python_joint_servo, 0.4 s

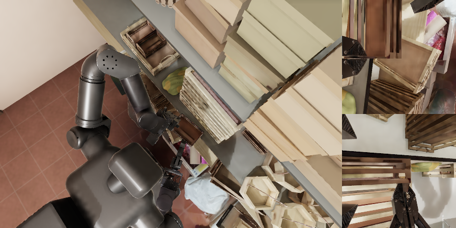R joints 22 -35 47 -125 85 24 -7, 327 5 423, 86 51 -2, 2 0 100, 102. L joints 41 154 36 -148 -3 34 -48, 361 115 462, 43 7 -90, -15 99 0, 3. Camera 156 -89 1531, 18 22 -96, 78 -63 0
right.servo_j([0.379, -0.615, 0.812, -2.186, 1.484, 0.414, -0.127])
right.gripper.move(0.102)
left.servo_j([0.723, 2.695, 0.632, -2.584, -0.059, 0.595, -0.840])
left.gripper.move(0.003)

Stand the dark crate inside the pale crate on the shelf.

right.gripper.move(0.103)
left.servo_j([0.655, 2.625, 0.568, -2.635, -0.062, 0.591, -0.844])
left.gripper.move(0.000)
